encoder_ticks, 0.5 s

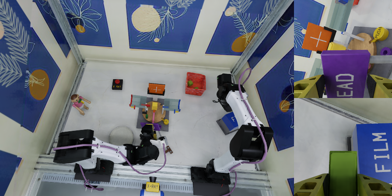R joints 0 95 79 -59 33 61, 351 -404 165, 20 -55 -81, -92 -39 3, 31. L joints -82 85 29 22 -60 35, 192 12 128, 92 -29 -28, -37 -33 -87, 50. Camera -119 40 946, 52 2 -85, 7 -100 2
2043,3127,2950,1374,2423,2743,31,1115,3019,2380,2299,1361,2446,50

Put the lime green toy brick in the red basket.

2087,3188,3008,1486,2339,2570,20,1126,2950,2446,2006,1493,2181,25
